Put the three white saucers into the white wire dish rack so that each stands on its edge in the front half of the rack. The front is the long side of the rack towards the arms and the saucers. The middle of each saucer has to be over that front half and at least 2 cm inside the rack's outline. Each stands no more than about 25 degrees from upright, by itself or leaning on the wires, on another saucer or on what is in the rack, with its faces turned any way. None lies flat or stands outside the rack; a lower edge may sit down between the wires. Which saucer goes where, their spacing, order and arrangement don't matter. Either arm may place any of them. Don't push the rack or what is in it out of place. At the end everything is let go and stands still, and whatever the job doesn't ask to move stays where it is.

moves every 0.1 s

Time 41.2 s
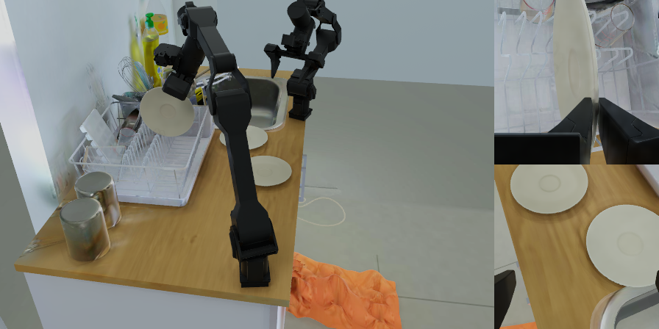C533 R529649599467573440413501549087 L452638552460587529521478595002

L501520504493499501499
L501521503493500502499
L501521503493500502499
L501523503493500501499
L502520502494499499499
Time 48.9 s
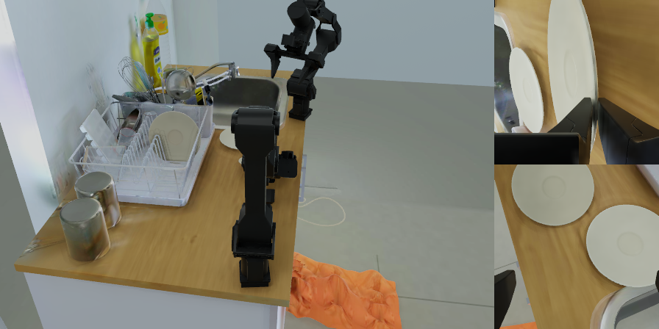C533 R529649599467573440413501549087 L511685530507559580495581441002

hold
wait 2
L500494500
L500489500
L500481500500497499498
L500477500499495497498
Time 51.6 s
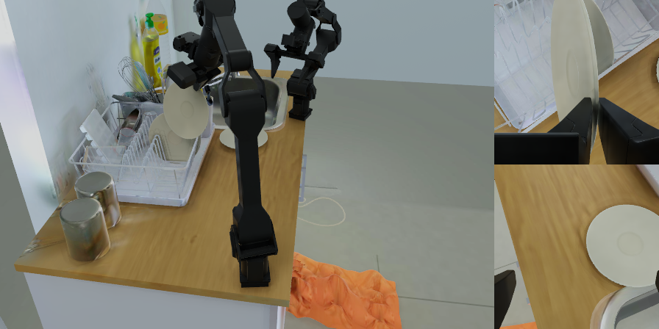C533 R529649599467573440413501549087 L466627533468590529562496579002

L461515514504468497498
L468515513503473498498
L476513510503480499498
L481511507502484499498
L488507505502489499498
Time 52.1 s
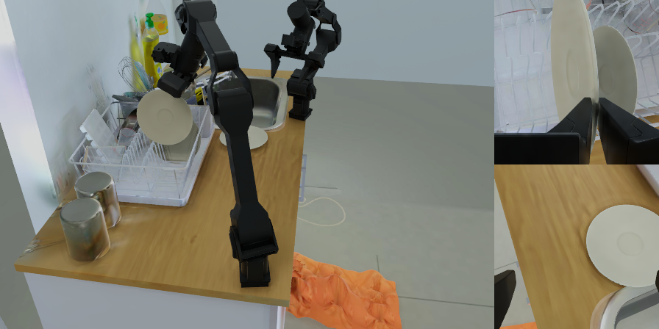C533 R529649599467573440413501549087 L452634539460590520527491596002

L492505503501492500498
L496503501500497500498
hold
hold
hold
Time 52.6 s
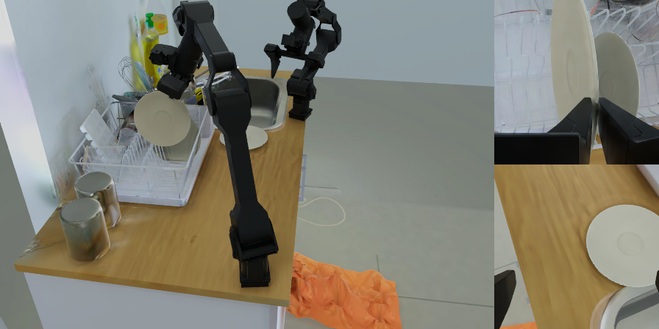C533 R529649599467573440413501549087 L451635540460590518522490597002

hold
L499501501500499500498
L498505502
L498509502499498499498
L498511501498498499498
L498513500497498497498
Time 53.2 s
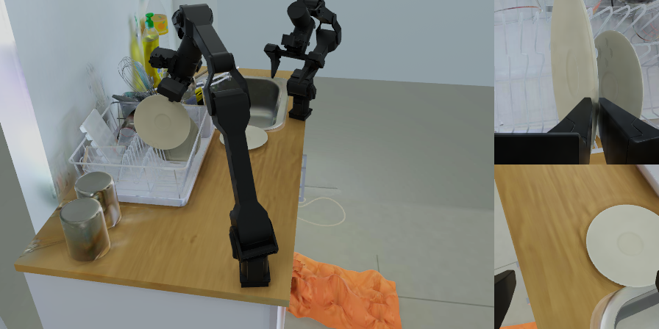C533 R529649599467573440413501549087 L450637540460590516520491598002

L498516499497499496498
L497517497497499495498
L496519496498499493498
L496518496499498492498
L496519496499498491498
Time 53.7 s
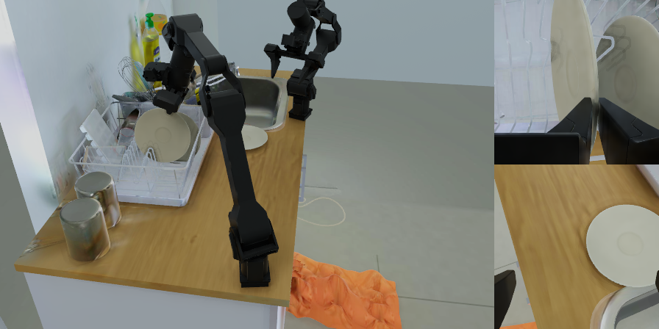C533 R529649599467573440413501549087 L448646539469594512517493598002

L497517496499498492498
L499515497500499492498
L500513497500499494498
L500511497500499495498
L500508498
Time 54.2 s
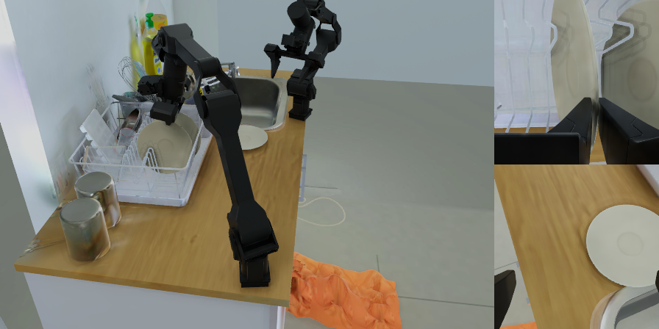C533 R529649599467573440413501549087 L448653537480598510513492599002

L500505499501500498498
hold
hold
hold
hold
hold
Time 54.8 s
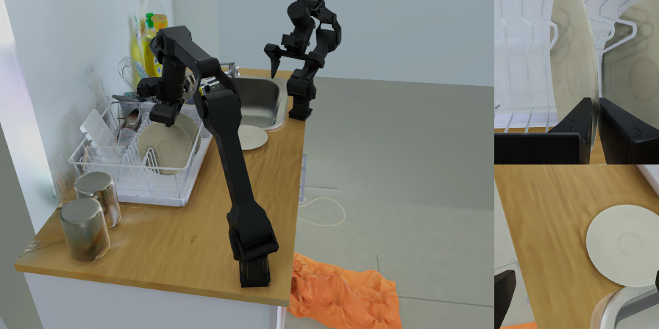C533 R529649599467573440413501549087 L447654537481598511513491599002

L500498499500500500540
L500496499500500500540
L502489498500500500540
L503486496499500500540
L504481494500502501536
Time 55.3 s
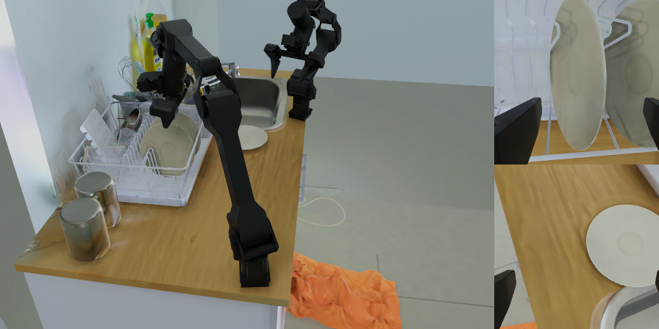C533 R529649599467573440413501549087 L448649536481598511513491599072

L504479492500504502525
L503486496499514507500
L502495500498523511500
L507502505497530514500
L512503508497533515500
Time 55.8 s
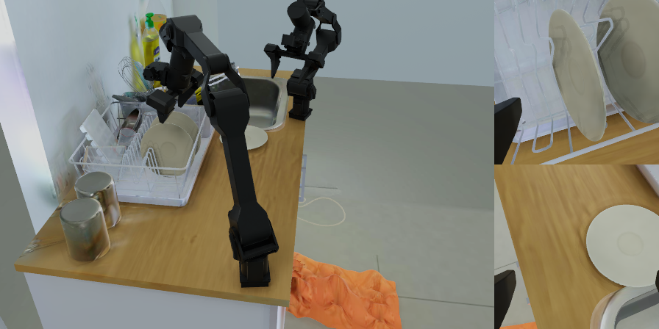C533 R529649599467573440413501549087 L451645535472594518547497588086

L518504513498534516500
L521506516498534516500
L525509518498534516500
L526509519499534516500
L528512521499533516500
